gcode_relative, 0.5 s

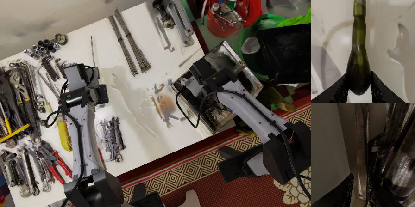R 272 -139 25, -18 25 -95, 24 -93 -29, 25. L 466 181 36, 17 -4 -98, -26 -97 0, 32. Camera 295 22 874, 6 -3 -100, -40 -92 0

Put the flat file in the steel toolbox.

T1 G91 G1 X0.0 Y0.0 Z0.0 A0.0 B0.0 C0.0 S23.7
T2 G91 G1 X0.0 Y0.4 Z-1.7 A-0.2 B-0.1 C-0.5 S0.0
